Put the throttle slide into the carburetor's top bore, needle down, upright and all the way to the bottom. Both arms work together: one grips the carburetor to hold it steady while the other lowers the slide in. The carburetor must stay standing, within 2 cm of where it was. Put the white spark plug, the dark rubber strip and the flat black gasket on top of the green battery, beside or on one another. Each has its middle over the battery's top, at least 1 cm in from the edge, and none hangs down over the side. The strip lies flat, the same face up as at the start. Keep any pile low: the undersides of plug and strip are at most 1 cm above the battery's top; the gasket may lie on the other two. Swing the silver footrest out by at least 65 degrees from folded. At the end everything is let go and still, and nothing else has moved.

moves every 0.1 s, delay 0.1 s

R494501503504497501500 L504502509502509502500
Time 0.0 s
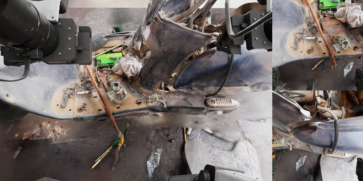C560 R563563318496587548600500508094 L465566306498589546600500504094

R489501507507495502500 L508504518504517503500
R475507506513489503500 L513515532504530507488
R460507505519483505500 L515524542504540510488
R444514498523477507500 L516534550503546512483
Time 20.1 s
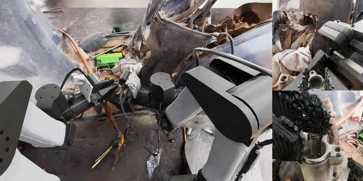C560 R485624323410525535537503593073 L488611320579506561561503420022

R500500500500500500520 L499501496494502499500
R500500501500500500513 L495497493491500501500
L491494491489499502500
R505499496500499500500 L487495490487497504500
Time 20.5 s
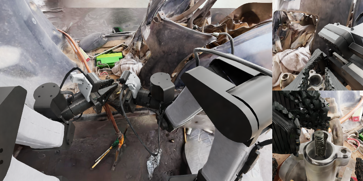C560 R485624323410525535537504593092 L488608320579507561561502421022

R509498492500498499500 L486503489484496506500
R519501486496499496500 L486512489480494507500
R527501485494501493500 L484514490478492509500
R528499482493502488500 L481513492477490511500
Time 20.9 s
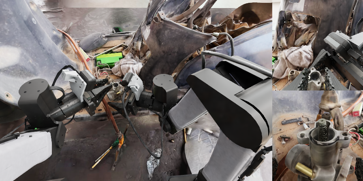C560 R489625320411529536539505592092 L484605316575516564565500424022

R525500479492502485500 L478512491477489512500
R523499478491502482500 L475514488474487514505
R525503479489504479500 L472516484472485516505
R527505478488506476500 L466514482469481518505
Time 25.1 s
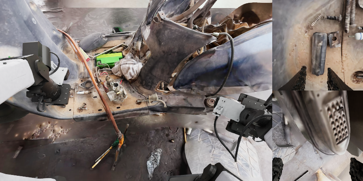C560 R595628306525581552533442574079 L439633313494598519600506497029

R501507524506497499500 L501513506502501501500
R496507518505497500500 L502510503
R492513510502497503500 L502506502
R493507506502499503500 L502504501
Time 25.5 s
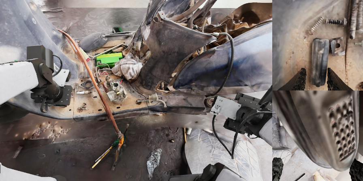C560 R597632310526580555530440574079 L438636314493598520600507497029

R494504505502499503500 L502504500
R493502504502499503500 L502504500
R493501504501499503500 L502504500
R493501503501499503500 L502503499
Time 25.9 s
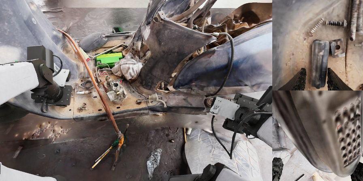C560 R597633310526579555530439573079 L438637315493598521600508497029

R493501503501499504500 L502502499
R493501503501499503500 L502502499
R494501503501499503500
R495501502
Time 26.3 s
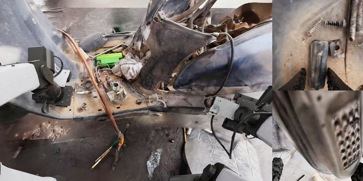C560 R596634311526579556531439573079 L438637315493598521600508497029

R497500501
hold
hold
hold
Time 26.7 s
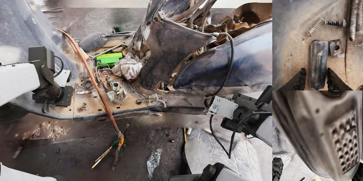C560 R595634311524579556531439573079 L438637315493598521600508497029

hold
L501501499499500500494
L501501499499500500494
L500501499499500500488
L500501499499499499488
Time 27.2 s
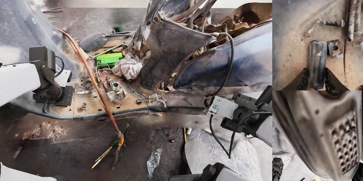C560 R595634311524579556531439573079 L439637315493597521600508496021

L499501499499499499490
L499500499499499500490
L499501498499499500494
L499501498499499500494
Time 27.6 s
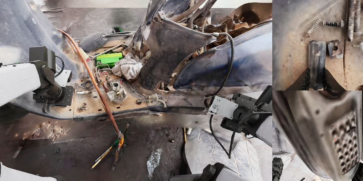C560 R595634311524579556531439573079 L439637315493597521600508496018

R496504489495501502500 L500494497500499500494
R492507479491502505500 L500488496501499500504
R487506466484505508500 L504474496503499500500
R483505456478507510500 L508460495504499499500
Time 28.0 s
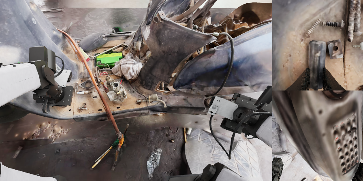C560 R594634310523580555532440574079 L439637315493598521600508497018

R480501454474509512500 L517439511507499498500
R479497454472511513500 L525423532512500498500
R478495458474512512500 L536429556513502497500
R477493461477512510500 L545445564511503496500
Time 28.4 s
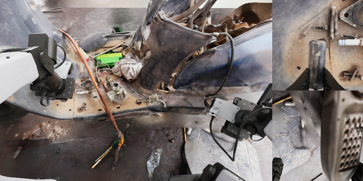C560 R591632301518591538543458580079 L444624319494597524600507497018

R474494463481513508500 L550471563504503495500
R473495466484513507500 L552489560500503495500
R476495473488509505500 L548493557500502495500
R480495481491506503500 L546490556502502495500
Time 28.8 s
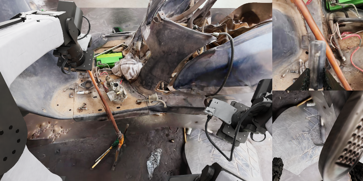C560 R584631294514596523554473580079 L459619341498596528600505491018

R489495486494503501500 L542489552502501495500
R495495490495502500500 L540492547501501496500
R502493491495502500500 L539496542500501496500
R505489492494501500500 L539499540499501496500
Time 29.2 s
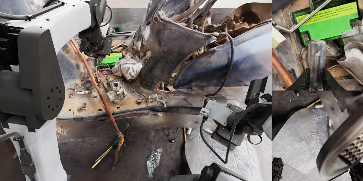C560 R580631292512597519556478579079 L472621359501596527599502489018

R504477490493501501500 L533505534500501496500
R503467490493500501500 L527509530501501497500
R504456491495500500500 L516518515498501498500
R504451490497499499500 L509522508497500499500
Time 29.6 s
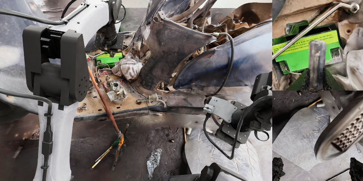C560 R580624291511598516557480579079 L481628370503597526599500488018

R505457492498499498500 L506518502497500499500
R505464493500499497500 L505512503498500499500
R503479493 L506504505
R503488492 L506500506501501498500
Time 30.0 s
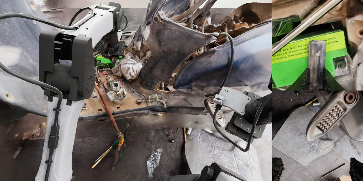C560 R581612292512598518557479579079 L481638370502598519599500489018

R503492494 L506499505
R504492496 L506499505
R505492497 L506499504
R505492497 L505499504
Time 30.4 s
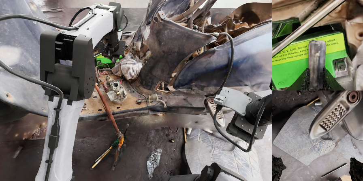C560 R580612291511598517557480579079 L482638370502598519599500489018

R505493498 L505499504
R504495498 L505499504
R503498498 L505499503
R502499498 L504499502
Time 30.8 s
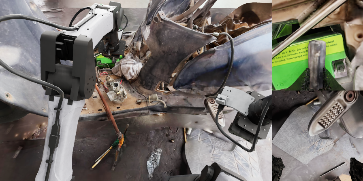C560 R581610291512598517557479580079 L482638371503598520599499489018

R502500499 L503499502
L503499501
L502499500
hold
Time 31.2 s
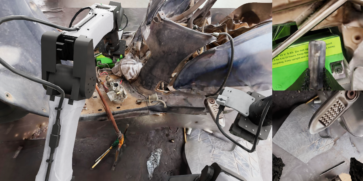C560 R581610290513598517556479580079 L482638371504598520599498489018

hold
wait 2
L501499499500500501514
L501500499500500501511
L500499500500500501506
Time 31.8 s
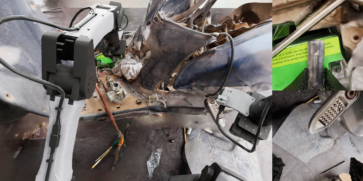C560 R581610290513598517556479580079 L483638371504598520599498488026

L498499501
L498499501
L498499501
L498493501
L497487500502500500500
L497475501504498499500
L497464502506496498500
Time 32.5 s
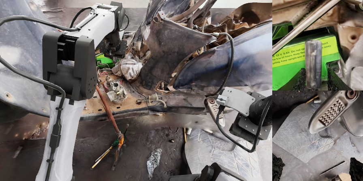C560 R581610290513598517556479580079 L483638371504598520599498488029

L491454492507486496500
L484444482507476494500
L473434465505464493500
L466429458505456492500
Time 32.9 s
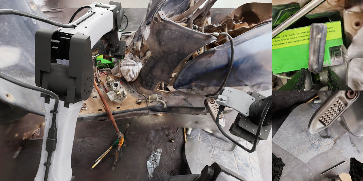C560 R581610290513598517556479580079 L482634365504598518600496500029

L463440456502451492500
L462452459500448492500
L465467462496447492500
L470478460492447492500
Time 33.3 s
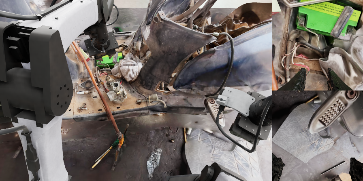C560 R581610290513598517556479580079 L475619353503598520590489541029

L473482462491447491500
L476482462491447490500
L478482463491447490495
L479483464491447490495
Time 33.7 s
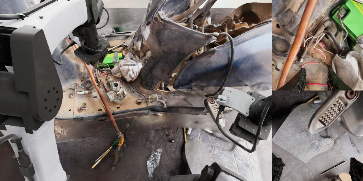C560 R581610290513598517556479580079 L469618344502599511560490580027

L480486467492448489495
L481490468493449489500
L481502465495461491500
L483511463497472494500
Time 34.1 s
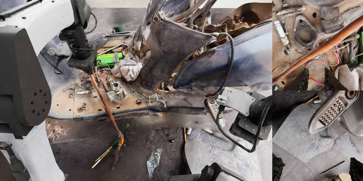C560 R581610290513598517556479580079 L464620336507600504516495599022

L488511468499483497500
L492506478501490499500
L494496492504494499500
L494490497505495499500
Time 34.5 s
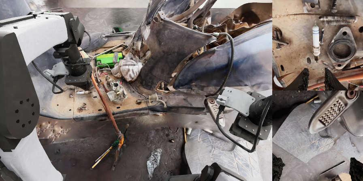C560 R581610290513598517556479580079 L462627325510599497500503600022

L494486500505496499500
L494486498505496500500
L494486497504496500500
L494486497504497500500
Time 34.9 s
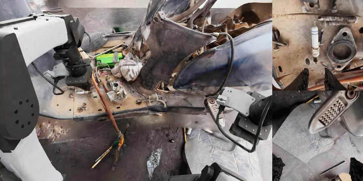C560 R582610290513598517556479580079 L462628326510599498499502600022

L494487497503497500500
L496492498
L499498497
L500502496
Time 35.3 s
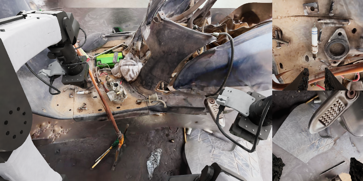C560 R582610290513598517556479580079 L461624326510599503496497600022

L500502497
L500501497
hold
hold
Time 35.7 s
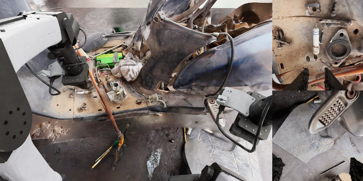C560 R582610290513598517556479580079 L461624325510599502496498600022

hold
L500505503501500502500
L499510507503499503500
L501521505502500504500
L503528504501500505500
L502529506502501505500
L503527508502501505500
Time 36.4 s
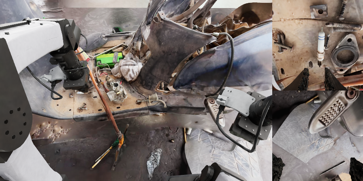C560 R582610290513598517556479580079 L461628323510600501494499600022

L502525508501501504500
L501524505500501504500
L501520505500502504500
L501516504500502504500
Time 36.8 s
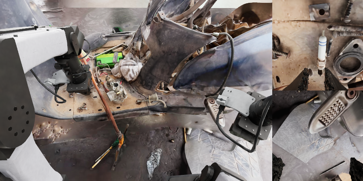C560 R582610290513598517556479580079 L461633323509600501494499600022

L501512506500502504500
L500511505500502503500
L500511505500501503500
L500511505500501503500
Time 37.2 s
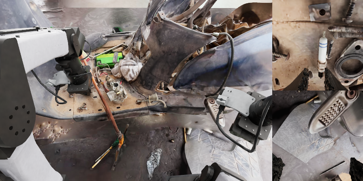C560 R582610290513598517556479580079 L462634323508600502494499600022

L500509504500501503500
L500505503
L500502502
hold
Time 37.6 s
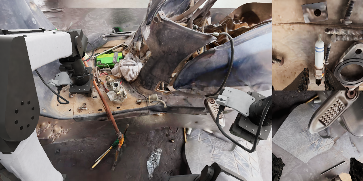C560 R582610290513598517556479580079 L462636324506600501495499600022

hold
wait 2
L499500501500500500494
L499500501500500500494
L500500500500500500490
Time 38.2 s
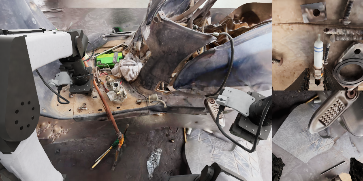C560 R582610290513598517556479580079 L462636325505600502495499600018

L500500499500500500491
L500500498499500500493
L500500497499500500494
L500500498499500500495
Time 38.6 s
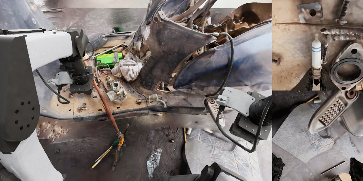C560 R582610290513598517556479580079 L462636325505600503495498600011

L500500497499500500495
L500494496500501500504
L500487495
L500473499505513502500
L499459503509524504500
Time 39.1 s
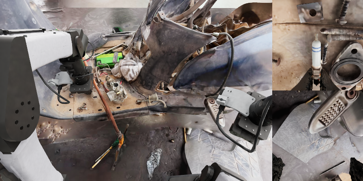C560 R582610290513598517556479580079 L462636325505600502496498600011

L502449513513537506500
L504445524516546508500
L506451531516552509500
L506458531515554510500
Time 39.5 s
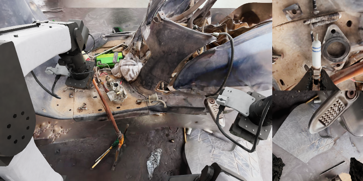C560 R582610290513598517556479580079 L462628327502600508527491596011

L505465529513555511500
L505468531512555511500
L506471532512556511500
L506476533511556511500
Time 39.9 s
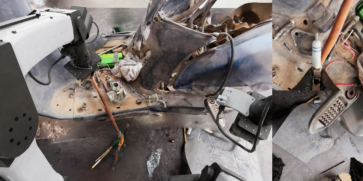C560 R582610290513598517556479580079 L464621334501599517571487569011

L508484534510556512500
L510487537510556511500
L514489545510554510500
L518490552510551508500
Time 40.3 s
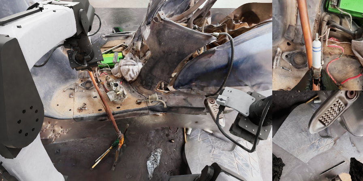C560 R582610290513598517556479580079 L465619341501598520597494525011

L524496558509541505500
L528501559507533502500
L526509554505523500500
L523514547504517499500
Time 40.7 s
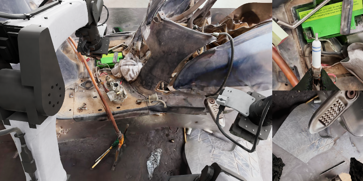C560 R582610290513598517556479580079 L470622358502597523599500488011

L516522529501511498500
L511527516498507498500
L509523509498505497500
L509517510500504497500
